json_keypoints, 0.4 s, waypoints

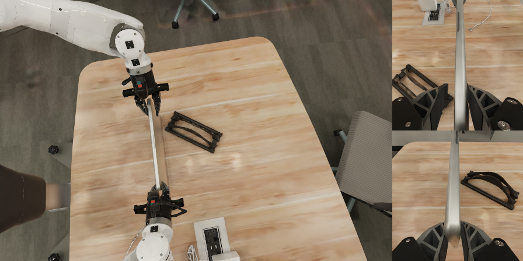R 454 -24 175, 0 70 -71, 100 1 0, 14. L 456 226 199, 3 -64 -77, -100 -1 -3, 24. Camera 566 -44 971, 4 24 -97, 99 -14 1
{"right": {"points": [454.2, -108.9, 260.4, 436.7, -24.6, 175.2, 470.6, -24.2, 175.3]}, "left": {"points": [452.8, 303.0, 291.0, 433.9, 226.2, 198.1, 478.2, 226.5, 199.4]}}

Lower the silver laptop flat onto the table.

{"right": {"points": [453.8, -108.9, 260.4, 443.3, -24.5, 175.2, 463.3, -24.2, 175.3]}, "left": {"points": [446.5, 346.0, 253.5, 425.0, 261.7, 167.8, 470.0, 262.0, 168.0]}}
